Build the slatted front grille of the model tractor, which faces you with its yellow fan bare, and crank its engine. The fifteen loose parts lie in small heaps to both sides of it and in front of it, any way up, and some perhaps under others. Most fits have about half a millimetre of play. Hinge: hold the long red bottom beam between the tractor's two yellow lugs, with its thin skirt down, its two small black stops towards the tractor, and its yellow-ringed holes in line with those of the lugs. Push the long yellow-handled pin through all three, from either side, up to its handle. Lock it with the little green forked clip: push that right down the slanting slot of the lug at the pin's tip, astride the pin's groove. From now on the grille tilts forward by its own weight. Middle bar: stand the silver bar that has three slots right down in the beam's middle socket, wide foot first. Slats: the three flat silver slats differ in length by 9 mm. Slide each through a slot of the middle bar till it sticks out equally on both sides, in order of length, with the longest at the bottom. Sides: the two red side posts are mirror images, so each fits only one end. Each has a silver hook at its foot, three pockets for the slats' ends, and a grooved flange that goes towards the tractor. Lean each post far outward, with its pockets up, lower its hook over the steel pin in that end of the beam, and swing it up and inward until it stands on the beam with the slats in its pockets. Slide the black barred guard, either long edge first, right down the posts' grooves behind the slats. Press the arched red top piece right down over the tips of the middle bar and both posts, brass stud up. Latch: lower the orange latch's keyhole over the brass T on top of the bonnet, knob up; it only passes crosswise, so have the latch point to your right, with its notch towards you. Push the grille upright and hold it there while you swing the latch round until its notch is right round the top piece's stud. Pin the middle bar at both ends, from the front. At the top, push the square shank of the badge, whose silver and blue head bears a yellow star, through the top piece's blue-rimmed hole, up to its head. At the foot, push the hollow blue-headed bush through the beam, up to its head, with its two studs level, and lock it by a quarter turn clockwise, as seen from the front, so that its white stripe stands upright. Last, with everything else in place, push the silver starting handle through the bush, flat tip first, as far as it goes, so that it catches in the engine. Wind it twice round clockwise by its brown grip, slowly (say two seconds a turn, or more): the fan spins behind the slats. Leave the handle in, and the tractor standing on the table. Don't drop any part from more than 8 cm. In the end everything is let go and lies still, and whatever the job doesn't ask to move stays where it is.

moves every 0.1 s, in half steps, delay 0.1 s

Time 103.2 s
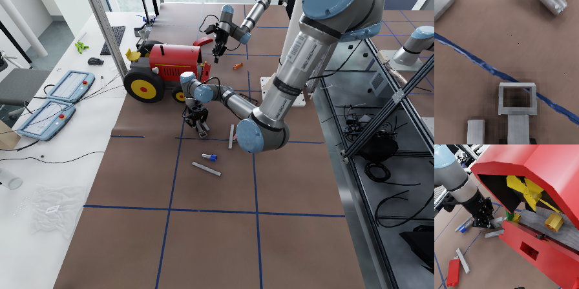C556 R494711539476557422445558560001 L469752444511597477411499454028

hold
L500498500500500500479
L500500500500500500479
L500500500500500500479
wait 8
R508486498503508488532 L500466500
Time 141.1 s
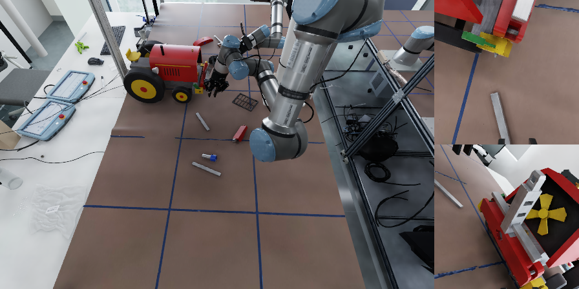C556 R504717553416534457446433552030 L489716465473596498593527527028

L513558269509440482500
L513558267509440482500
L513558267509440482500
L513560265509438482500
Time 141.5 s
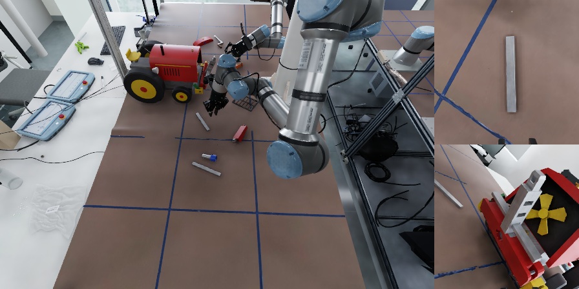C556 R504717553416534457446433552030 L490723437481598496585518550028

L513560267509438482500
L513560267511438481500
L515560267511436483500
L515560267511436483500
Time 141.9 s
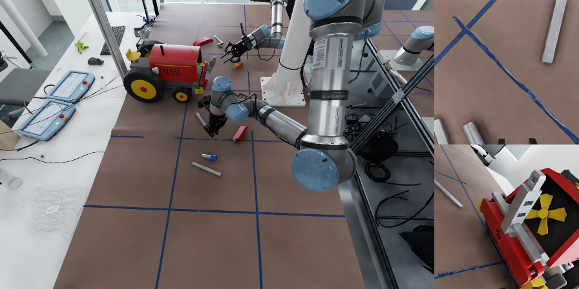C556 R504717553416534457446433552030 L491730410490599496570510571028

L515568271511438483500
L515576277509440484500
L512586331507454488500
L508594385506468492500
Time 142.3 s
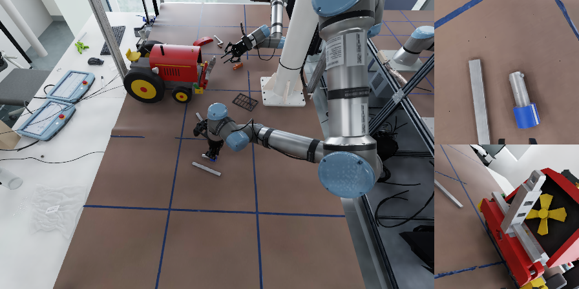C556 R504717553416534457446433552030 L492739383497600499551502586028

L507572434504482494500
L504550466502490498500
L501528486
L502514494
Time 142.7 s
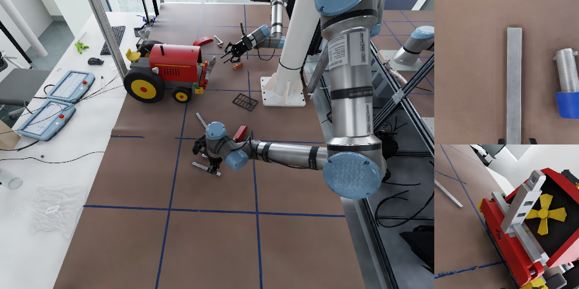C556 R504717553416534457446433552030 L493747375500600500544500590028

L500506498
hold
hold
hold
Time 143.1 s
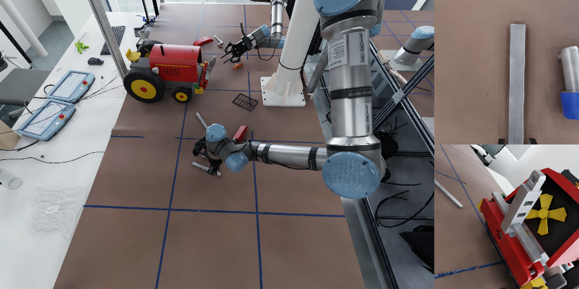C556 R504717553416534457446433552030 L493748375499600500543500590028

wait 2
L496502502
L492506504
L488510505
L486512505
L486516505
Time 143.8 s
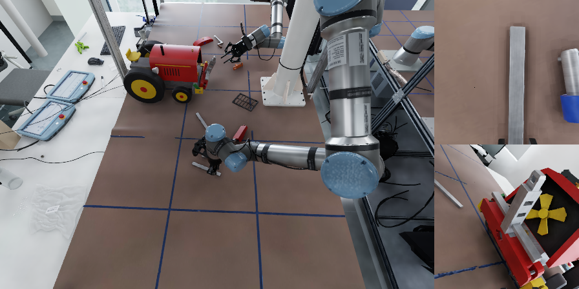C556 R504717553416534457446433552030 L492749375499600500543500590028

L488518505
L492520504
L494522502
L496520502
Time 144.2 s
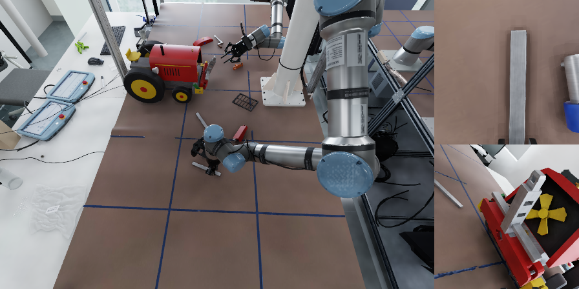C556 R504717553416534457446433552030 L491751376499600500543500590028

L498516500
L500512500
L500508500
L500504500
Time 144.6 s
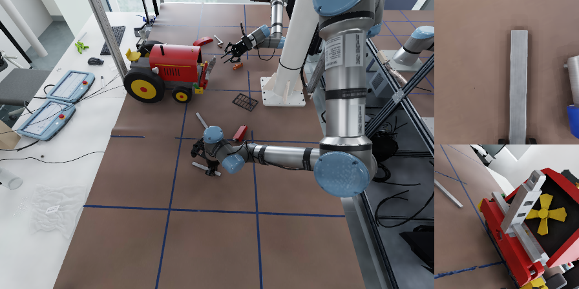C556 R504717553416534457446433552030 L490753376499600500543500590028

hold
hold
hold
L500500500500500498472
L500500500500500498472
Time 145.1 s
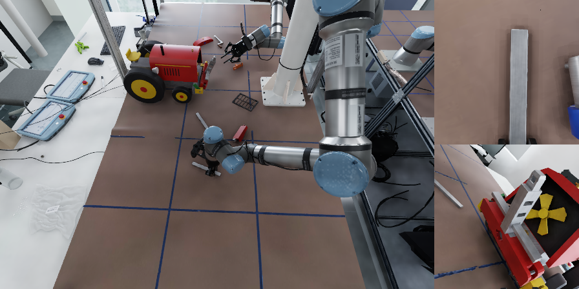C556 R504717553416534457446433552030 L490753376499600500543500590028

L500500500500500498472
hold
L500500498500500500481
L500500498500500500482
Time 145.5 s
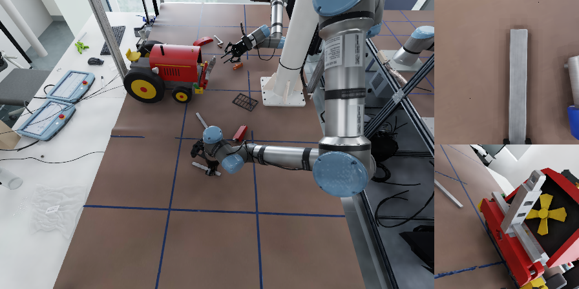C556 R504717553416534457446433552030 L490753376500600500543500590018

L500500498500500500482
L500500500500500500482
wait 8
L500466500
L500432500
L500398536498512504490
L499376570496524506490
L498386622495540512490
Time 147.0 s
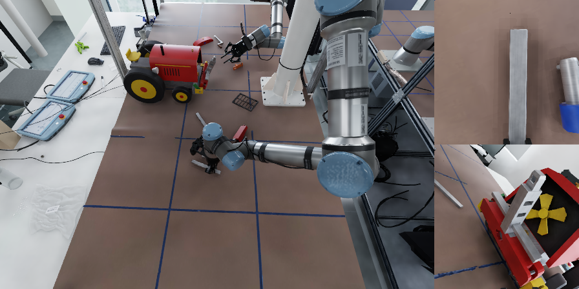C556 R504717553416534457446433552030 L490745379500600500545500589018

L498400662491554516490
L497414692491562518490
L496424710489568521490
L495426719489572521490
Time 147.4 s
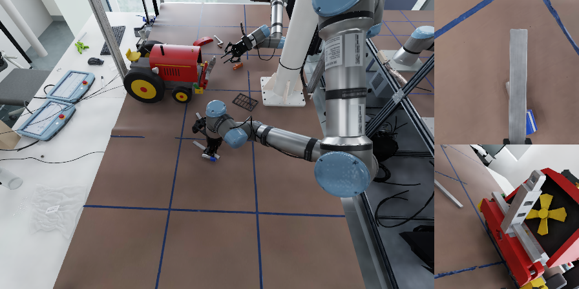C556 R504717553416534457446433552030 L490733398492600497564507577018

L495426723489574521490
L491424723489574523490
L491422723489574523490
L487424723489572523490
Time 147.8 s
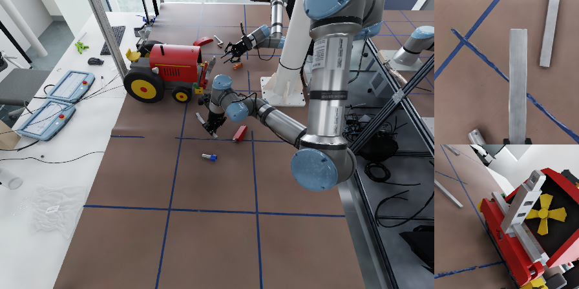C556 R504717553416534457446433552030 L489725425482598496583517553018

L483424725487572525490
L479428725487572525490
L477430725487570525490
L473436728487570525490
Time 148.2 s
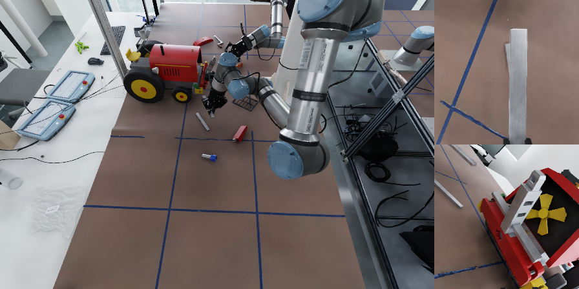C556 R504717553416534457446433552030 L486716452472596498593528525018

L469442728489568525490
L472454698489560523490
L474464667491550518490
L484476625495534514490
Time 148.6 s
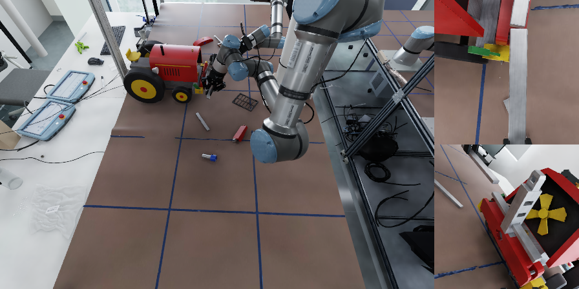C556 R504717553416534457446433552030 L483709478463593503593538498018

L491486593496520508490
L497492566498510504490
L500496548
L502498534
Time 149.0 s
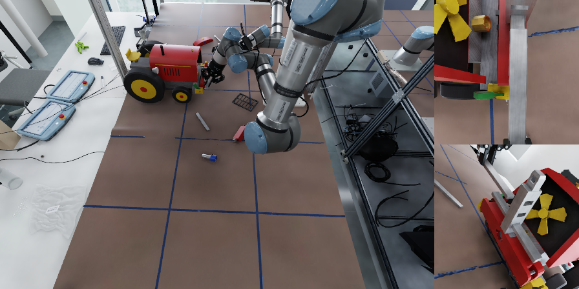C556 R504717553416534457446433552030 L482708488460591505591541490018

L501500524
L501500516
L500502510
L500502506
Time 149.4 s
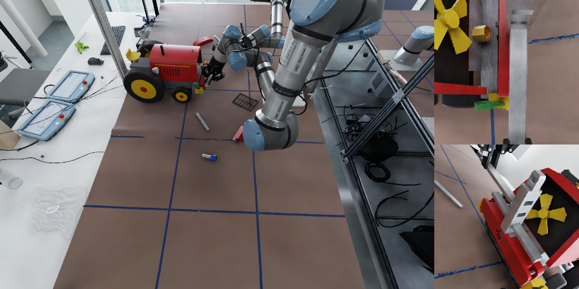C556 R504717553416534457446433552030 L482707491460591505591541490018

hold
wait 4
L498502500498502500490
L498502502
L500502504
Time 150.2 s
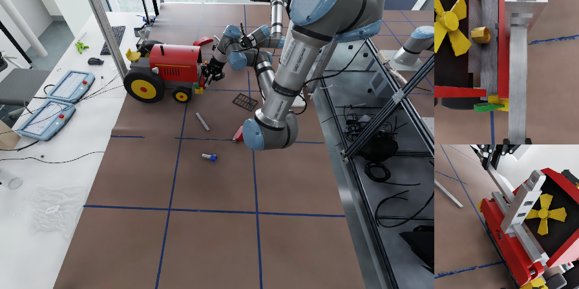C556 R504717553416534457446433552030 L482708492460591505591541490018

L500500506
L500500506
L500500506
L500500508
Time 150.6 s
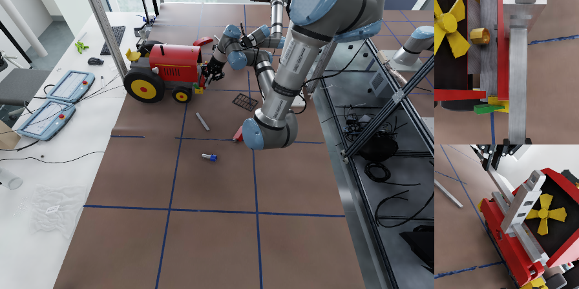C556 R504717553416534457446433552030 L482708492460591504591541489018

L500500508
L502500508
L502500508
L502500506
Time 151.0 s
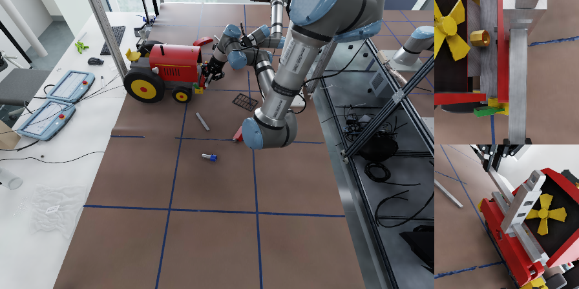C556 R504717553416534457446433552030 L482708493460591504591541489018

L502498506
L500500508
L500500508
L500500508
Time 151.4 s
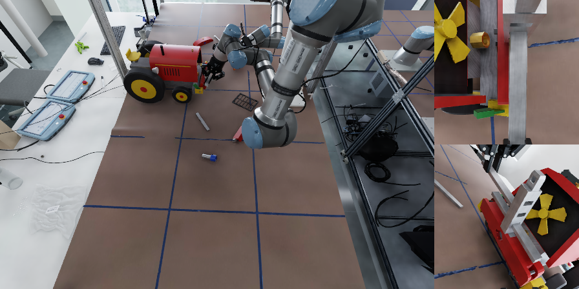C556 R504717553416534457446433552030 L482708494460591504591541489018

L500500508
L502500508
L502498508
L502498508
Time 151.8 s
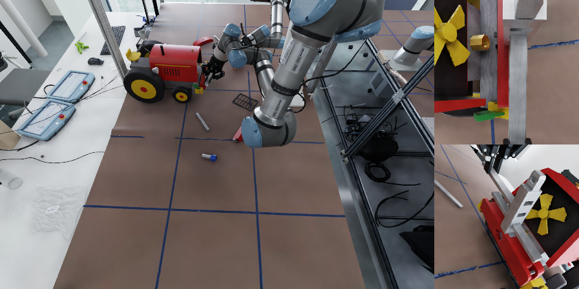C556 R504717553416534457446433552030 L482708495460591504591541489018

L502500508
L500500506
L500500508
L500500508
